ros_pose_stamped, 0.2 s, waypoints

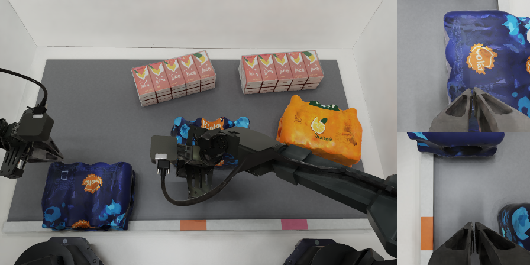R 210 30 188, -1 47 -88, 100 1 -1, 0. L 238 307 206, -8 -51 -85, -100 8 5, 0. Camera 5 -2 852, 42 -1 -91, 0 -100 1
right_pose: {position: {x: 0.2101, y: 0.0302, z: 0.1878}, orientation: {x: -0.682, y: -0.690, z: -0.167, w: 0.174}}
right_gripper: {position: 0.0000}
left_pose: {position: {x: 0.2378, y: 0.3069, z: 0.2055}, orientation: {x: 0.658, y: -0.704, z: 0.166, w: 0.212}}
left_gripper: {position: 0.0000}

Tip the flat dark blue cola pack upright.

right_pose: {position: {x: 0.1945, y: 0.0986, z: 0.1620}, orientation: {x: -0.691, y: -0.677, z: -0.179, w: 0.180}}
left_pose: {position: {x: 0.2048, y: 0.3700, z: 0.2161}, orientation: {x: 0.672, y: -0.692, z: 0.172, w: 0.201}}
